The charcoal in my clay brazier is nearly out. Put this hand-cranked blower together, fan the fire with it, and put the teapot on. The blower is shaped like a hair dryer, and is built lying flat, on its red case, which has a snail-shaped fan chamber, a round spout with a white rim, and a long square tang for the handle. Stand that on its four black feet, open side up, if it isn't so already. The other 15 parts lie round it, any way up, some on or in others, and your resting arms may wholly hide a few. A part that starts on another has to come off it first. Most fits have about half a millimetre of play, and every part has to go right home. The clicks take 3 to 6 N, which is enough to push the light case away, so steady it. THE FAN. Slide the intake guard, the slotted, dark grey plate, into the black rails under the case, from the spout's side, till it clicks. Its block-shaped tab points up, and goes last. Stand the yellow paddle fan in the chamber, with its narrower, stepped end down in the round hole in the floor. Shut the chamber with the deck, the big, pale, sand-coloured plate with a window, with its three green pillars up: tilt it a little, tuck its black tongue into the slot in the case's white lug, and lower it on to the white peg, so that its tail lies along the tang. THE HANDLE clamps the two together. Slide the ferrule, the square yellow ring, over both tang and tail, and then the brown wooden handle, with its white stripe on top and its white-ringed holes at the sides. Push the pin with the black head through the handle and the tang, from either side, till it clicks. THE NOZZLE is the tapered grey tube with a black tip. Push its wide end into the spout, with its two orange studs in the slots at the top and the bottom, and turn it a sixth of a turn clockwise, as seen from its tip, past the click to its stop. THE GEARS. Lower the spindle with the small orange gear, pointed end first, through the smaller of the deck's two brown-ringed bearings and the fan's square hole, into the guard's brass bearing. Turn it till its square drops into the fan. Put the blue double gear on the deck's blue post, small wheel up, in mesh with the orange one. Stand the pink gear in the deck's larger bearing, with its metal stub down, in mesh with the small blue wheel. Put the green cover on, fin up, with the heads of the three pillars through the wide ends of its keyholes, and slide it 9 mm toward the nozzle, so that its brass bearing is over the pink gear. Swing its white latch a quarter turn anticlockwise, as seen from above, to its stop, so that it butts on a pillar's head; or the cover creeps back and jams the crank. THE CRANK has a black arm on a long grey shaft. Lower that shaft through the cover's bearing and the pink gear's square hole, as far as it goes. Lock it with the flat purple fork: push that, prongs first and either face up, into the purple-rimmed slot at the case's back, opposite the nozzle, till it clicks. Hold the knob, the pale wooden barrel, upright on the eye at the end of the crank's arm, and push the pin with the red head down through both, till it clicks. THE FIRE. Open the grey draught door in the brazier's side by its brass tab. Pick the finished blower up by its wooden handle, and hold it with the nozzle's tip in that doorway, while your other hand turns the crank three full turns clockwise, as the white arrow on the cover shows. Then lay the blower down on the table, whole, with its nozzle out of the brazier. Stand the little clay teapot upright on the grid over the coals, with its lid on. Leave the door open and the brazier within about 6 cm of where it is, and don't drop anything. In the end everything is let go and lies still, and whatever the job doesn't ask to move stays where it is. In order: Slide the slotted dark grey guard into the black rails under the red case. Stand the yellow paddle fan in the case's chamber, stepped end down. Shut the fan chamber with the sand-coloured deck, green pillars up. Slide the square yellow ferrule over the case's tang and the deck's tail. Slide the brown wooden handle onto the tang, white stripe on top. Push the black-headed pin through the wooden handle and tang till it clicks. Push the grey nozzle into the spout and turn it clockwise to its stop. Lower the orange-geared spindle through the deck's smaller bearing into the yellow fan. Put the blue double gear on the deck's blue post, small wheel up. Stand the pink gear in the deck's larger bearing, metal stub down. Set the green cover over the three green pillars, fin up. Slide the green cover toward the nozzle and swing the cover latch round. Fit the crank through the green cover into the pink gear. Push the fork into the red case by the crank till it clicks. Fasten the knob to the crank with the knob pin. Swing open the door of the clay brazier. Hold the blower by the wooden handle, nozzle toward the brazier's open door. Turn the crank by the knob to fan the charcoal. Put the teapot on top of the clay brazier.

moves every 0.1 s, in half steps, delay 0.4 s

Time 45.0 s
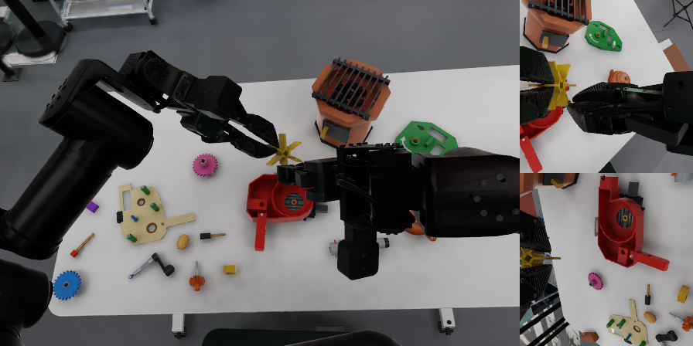C565 R498660323456576548410463477015e604609258 L494655331564576491455528415003e403627270

hold
R500500502500500500485
R500500502500500500485
R500500502500500500490
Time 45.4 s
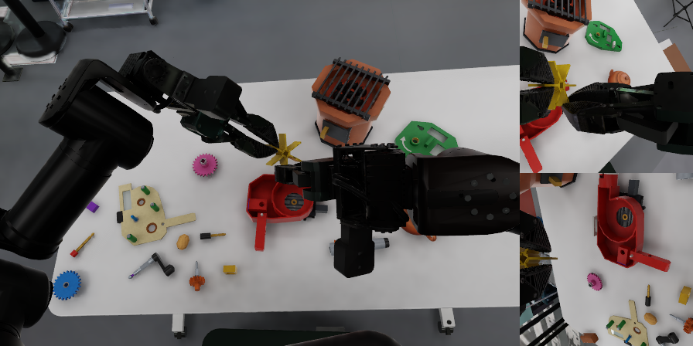C565 R497662324456576548410463477015e604609259 L494655331564576491455528415003e403627270

hold
hold
hold
hold
